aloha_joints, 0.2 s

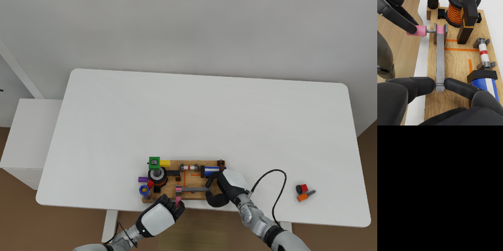R joints -23 -61 65 -4 25 8 -14, 323 -98 66, 6 68 -73, 100 -1 8, 12, tips -11 99 187, -10 125 190, -17 98 120, -37 101 116, -58 103 121. L joints -26 49 -104 15 50 39 72, 275 7 58, 70 -53 -48, -1 -68 74, 18, tips -6 87 196, -5 120 199, 5 92 124, 26 97 121, 46 101 126. Camera -3 -30 1193, 45 0 -89, 0 -100 0
[-0.447, 0.850, -1.822, 0.263, 0.867, 0.689, 1.262, 0.17, -0.006, 0.087, 0.196, -0.005, 0.120, 0.199, 0.005, 0.092, 0.124, 0.026, 0.097, 0.121, 0.046, 0.101, 0.126, -0.405, -1.056, 1.140, -0.068, 0.442, 0.144, -0.249, 0.12, -0.011, 0.099, 0.187, -0.010, 0.125, 0.190, -0.017, 0.098, 0.120, -0.037, 0.101, 0.116, -0.058, 0.103, 0.121]

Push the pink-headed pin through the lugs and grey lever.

[-0.420, 0.850, -1.773, 0.269, 0.902, 0.669, 1.244, 0.00, -0.006, 0.087, 0.196, -0.005, 0.120, 0.199, 0.005, 0.092, 0.124, 0.026, 0.097, 0.121, 0.046, 0.101, 0.126, -0.405, -1.056, 1.140, -0.069, 0.442, 0.144, -0.249, 0.00, -0.011, 0.098, 0.187, -0.010, 0.125, 0.190, -0.017, 0.098, 0.120, -0.037, 0.101, 0.116, -0.058, 0.103, 0.121]
